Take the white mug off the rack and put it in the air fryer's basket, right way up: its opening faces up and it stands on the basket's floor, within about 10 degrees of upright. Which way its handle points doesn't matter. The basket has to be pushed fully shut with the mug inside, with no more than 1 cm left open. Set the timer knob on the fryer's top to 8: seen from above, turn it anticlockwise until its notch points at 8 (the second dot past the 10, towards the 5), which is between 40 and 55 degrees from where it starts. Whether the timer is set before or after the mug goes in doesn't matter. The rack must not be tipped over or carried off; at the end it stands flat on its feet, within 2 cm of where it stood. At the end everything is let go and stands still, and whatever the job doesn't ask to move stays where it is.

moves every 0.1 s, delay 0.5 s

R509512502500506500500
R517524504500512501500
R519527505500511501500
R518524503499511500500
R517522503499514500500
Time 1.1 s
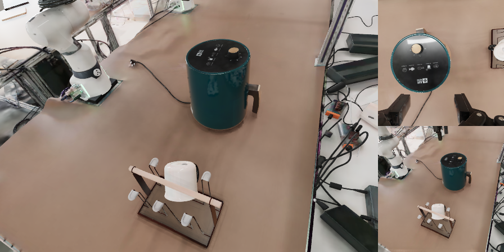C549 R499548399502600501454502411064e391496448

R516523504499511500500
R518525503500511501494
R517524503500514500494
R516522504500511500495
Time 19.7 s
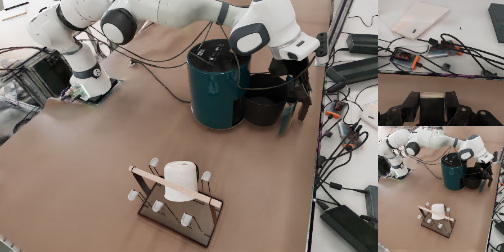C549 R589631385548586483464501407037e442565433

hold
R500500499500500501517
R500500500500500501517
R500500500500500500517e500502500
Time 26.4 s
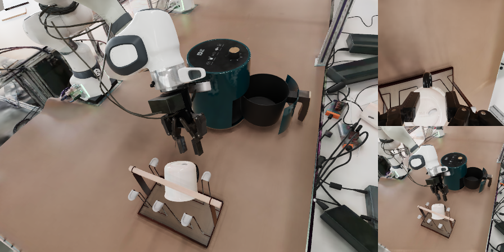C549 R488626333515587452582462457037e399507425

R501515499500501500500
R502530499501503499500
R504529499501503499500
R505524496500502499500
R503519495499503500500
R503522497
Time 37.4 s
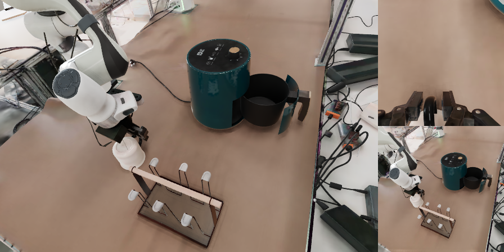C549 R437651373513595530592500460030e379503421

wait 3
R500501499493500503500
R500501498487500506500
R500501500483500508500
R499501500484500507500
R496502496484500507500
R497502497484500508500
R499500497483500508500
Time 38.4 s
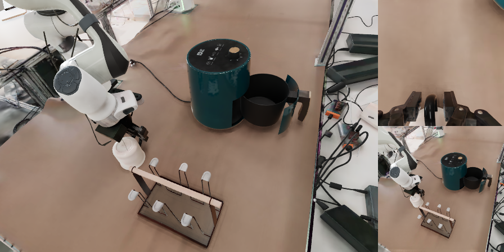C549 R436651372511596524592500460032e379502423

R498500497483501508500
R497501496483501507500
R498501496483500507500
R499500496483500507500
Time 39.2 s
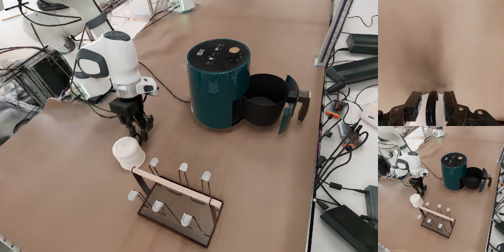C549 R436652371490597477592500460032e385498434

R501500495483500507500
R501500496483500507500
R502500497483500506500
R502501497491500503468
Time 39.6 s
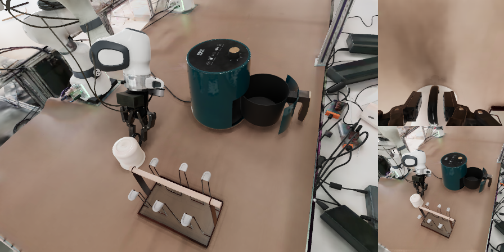C549 R435651370480587455592501460032e389498436

R502501498497500501468
R500499496500501500470
R500499498500500500478
R501500500500500500485
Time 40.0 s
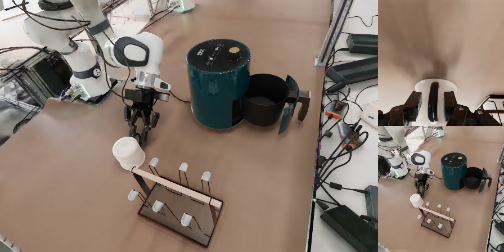C549 R434651369472572436592501460032e395501436

R501500500500500500485
R501500500500500500485
hold
hold
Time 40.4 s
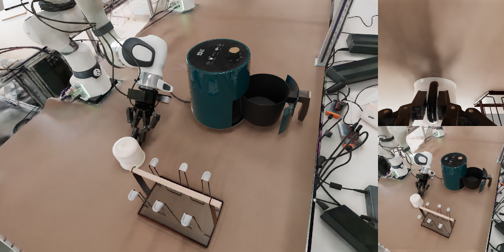C549 R434651369470568433592500460015e398502435

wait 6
R500488500507500497490
R501476501514500494490
R499471501518500491490
R495477501517500493490
R498487503518500494490
R500485500517500493490
R498484500517500492490
R498486502517500492490
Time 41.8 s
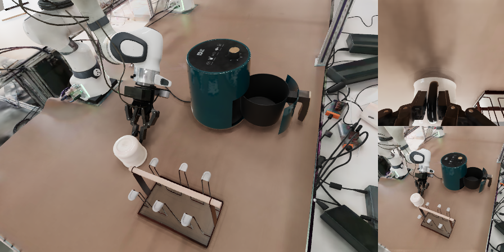C549 R436645369475578442592500460015e391498439

R499488501517499493490
R500487499517499493490
R499489498518500493490
R499490497518500492490
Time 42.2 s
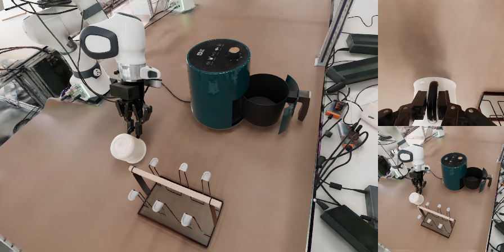C549 R435639369484592464592500460015e381494444

R499493496517500492490
R499495495517500492490
R499496494517500493490
R499496494517499492490
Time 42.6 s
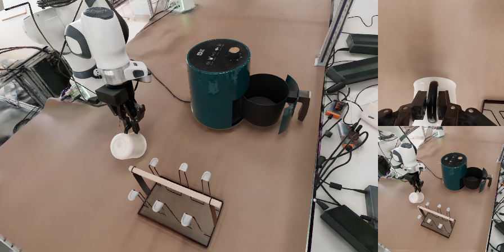C549 R434634369494599488592501460015e378493446

R498498492517499492490
R497499492517500492490
R498500491517500493490
R498502491517500493490
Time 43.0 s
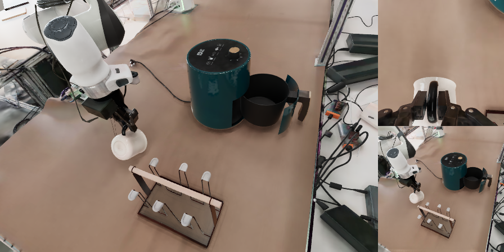C549 R434632367505599513592501460015e379495441

R498504491514500494490
R497504491511500495490
R499502495508500496490
R499502497508500497490
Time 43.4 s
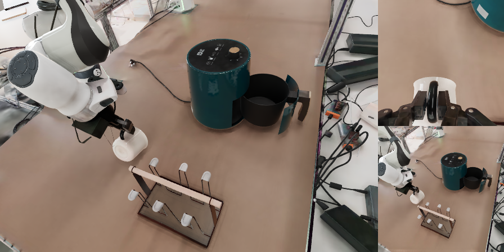C549 R432632365516592537592500460015e382499429

R499501497504501498490
R499503498503500499490
R500505500
R500506500502500499490e494505491
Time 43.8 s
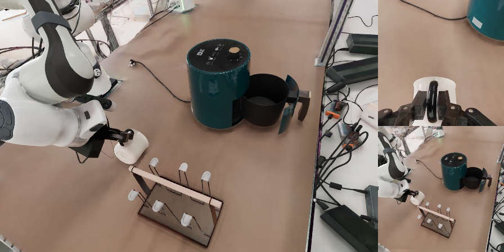C549 R431634362523581553592500461015e385507417

R499506500e493503493
R497504500
R497504499
R498504500
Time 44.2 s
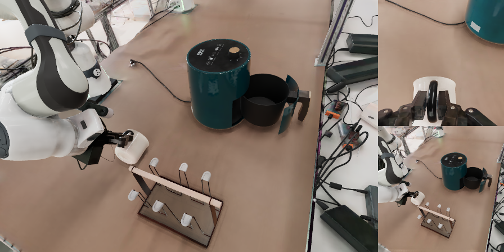C549 R431634360525578558592500461015e385510413

R498504500
R498504500
R498504500
R498504500
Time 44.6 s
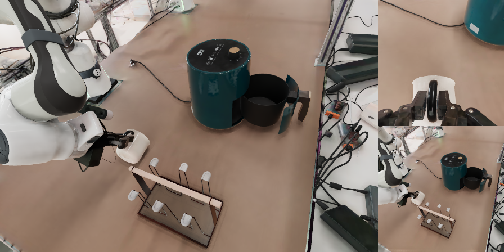C549 R431635360526576559592499460015e384511411

R498504500
R498504500
R498504500
R498504500
R498504500
R498504500500500501514
R498504500500500501512
R498504500499500501512
R500500500500500500506
R501495500
R500497501
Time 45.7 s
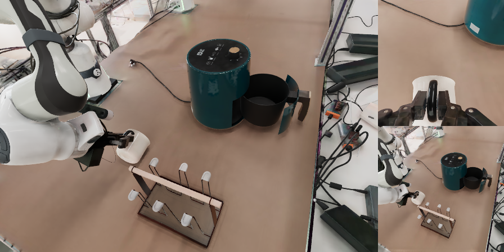C549 R432635360526576559592499460015e384511411

hold
hold
hold
hold
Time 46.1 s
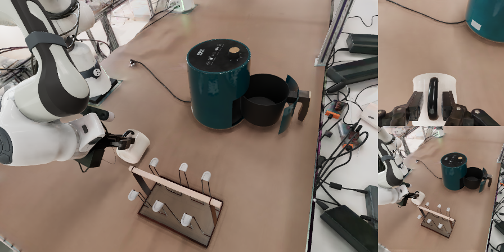C549 R431636360525577559592500461027e384511411

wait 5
R500500500493500503500
R500500500485500506500
R501499504482500508500
R500500505483500508500
R498503501483500508500
R498502501483500508500
R499500503483500508500
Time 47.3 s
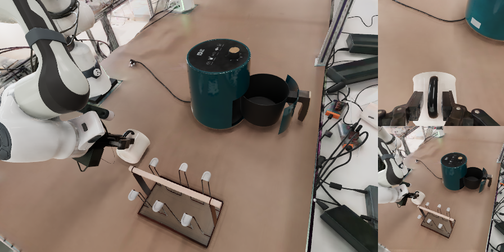C549 R431636360525578557592500460027e384510411

R498500501483500508500
R498501500483500508500
R499501501483500507500
R499501502483501507500
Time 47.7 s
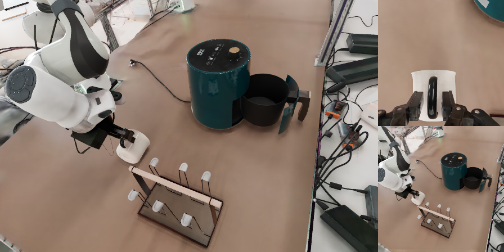C549 R431636360515593534592500460027e383501426

R498501501483501508500
R499500500483500508500
R499499499483500508500
R498500500483500508500
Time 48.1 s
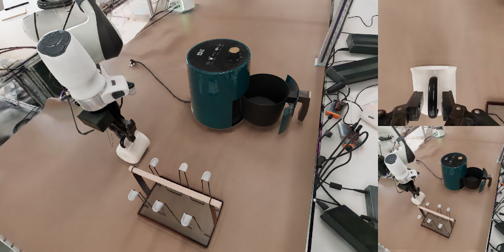C549 R431636360503600507592500461027e381496437

R499500500482500508500
R500500499482501507500
R499499499482501508500
R500499498482500508500
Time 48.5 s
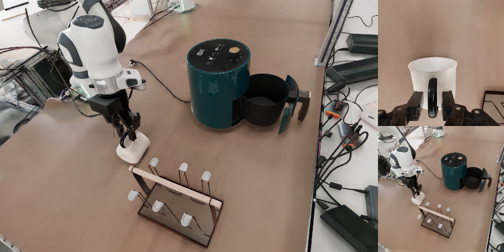C549 R432636361494599485592500460027e379494442

R501500499483500508500
R500501498483501507500
R501500498482501507500
R502500499482500507500
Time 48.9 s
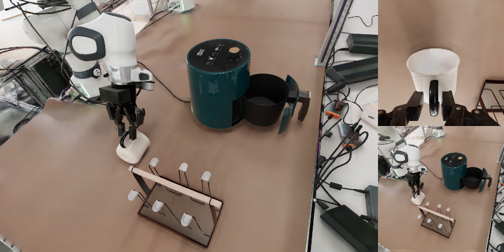C549 R431636361483591461592500460027e380494444

R502501499483500508500
R502500498483500508500
R503500498482500507500
R502500500482500507500
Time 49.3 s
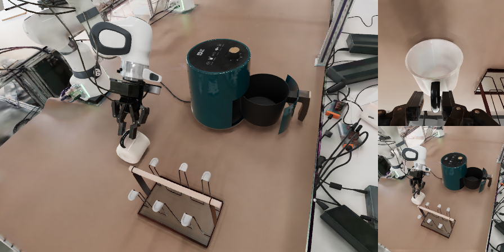C549 R431635361472574438592501460027e385495444

R502500499483500507500
R502500499483500507500
R503500499482500507500
R502500499489500505473
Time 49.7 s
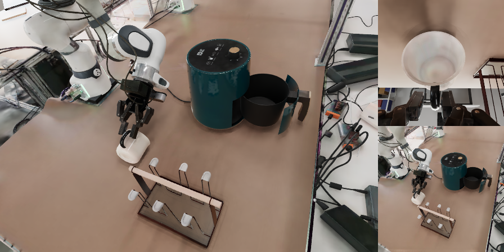C549 R431635362466552422592501460027e394499441

R503501499497500501473
R500498497501501499475
R498498498501501500483
R499499500499500501485
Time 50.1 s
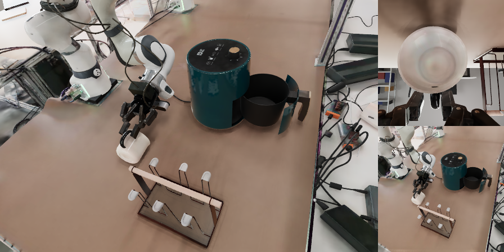C549 R431635362462528412592500460027e407506437

R499499500499500501485
R500499500499500501485
hold
R501498499
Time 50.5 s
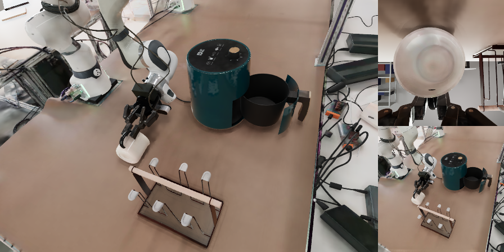C549 R432635362461522411592500460015e412510436

hold
hold
hold
hold
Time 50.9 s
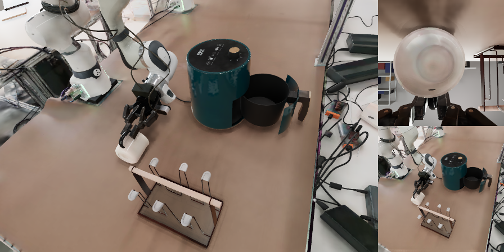C549 R431636362461521410592501460015e412510436

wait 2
R499482497507500497490
R499465493514500494490
R507459491519499491490
R515470492518499493490
R528490495517499494490
R533491494516498495490
R524493495511498496490
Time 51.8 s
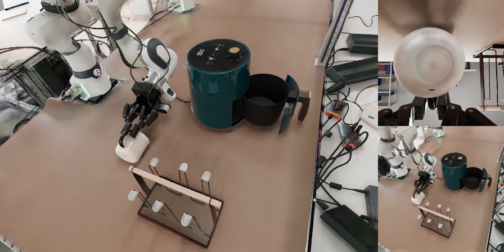C549 R432632361461527412592501460015e408507438

R521492496511499496490
R527493496513499495490
R527491494511498495490
R524491493510498496490
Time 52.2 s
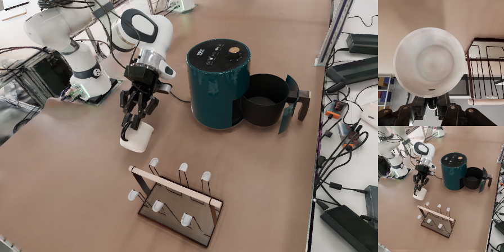C549 R440620358467553422592501461015e390496446

R527496497513498496490
R529492494512499495490
R526492492511499496490
R529496496513498496490
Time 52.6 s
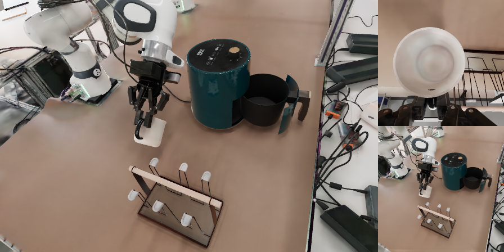C549 R451617356472568432593501464015e388496446

R531493494512499495490
R530492492511499496490
R531495495512498496490
R533493494512499495490
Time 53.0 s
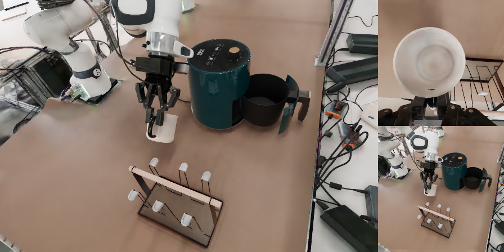C549 R462614354478579443594502466015e389496443

R533493492511499496490
R534495493511498496490
R537495493512499495490
R521495493507500497490
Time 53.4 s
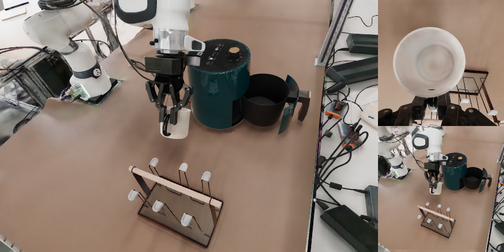C549 R474612353484589458595502468015e393499439

R521495495506499497490
R529495498507499496490
R539494496510499495490
R523496493506499497490
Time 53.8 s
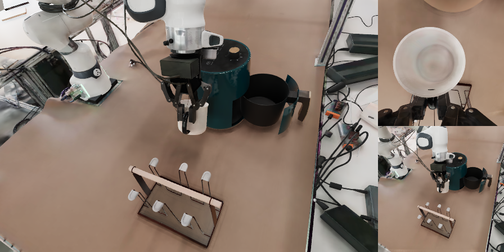C549 R488610351491596473595501470015e399504432

R521495497505499497490
R528494502506499495490
R539493502508500494490
R522497497505500497490
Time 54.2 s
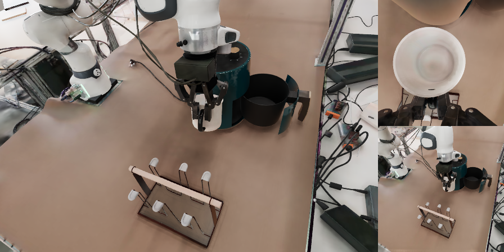C549 R499608350496599484596499471015e404510426

R520496501503500497490
R527493507504499495490
R538492509505499494490
R522497501503500497490
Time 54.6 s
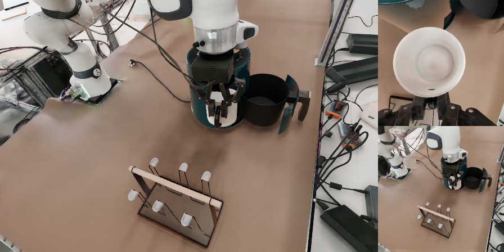C549 R511606351501600493596497473015e410517421

R520496502502500497490
R525494509502500496490
R535493515503500494490
R521497506502501497490
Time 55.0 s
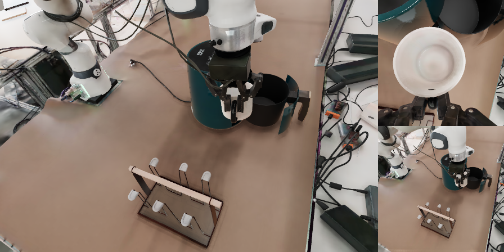C549 R522605354507600500596493474015e415524418

R515498507502501498490
R518496514502500498490
R528497523502500497490
R524500524
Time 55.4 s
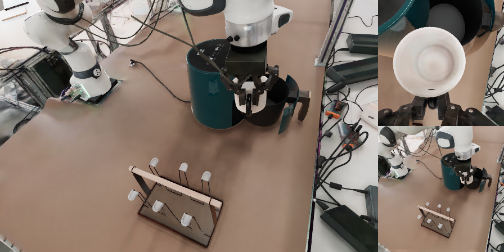C549 R532603358512599504596490475015e421531417

R518501522502501499490
R515500522
R510499514
R508501510
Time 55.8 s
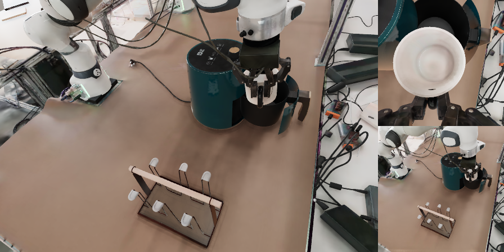C549 R541603365515599508596488476015e425537418

R506501508500502500490
R508500512
R507499510
R504500503500501500490
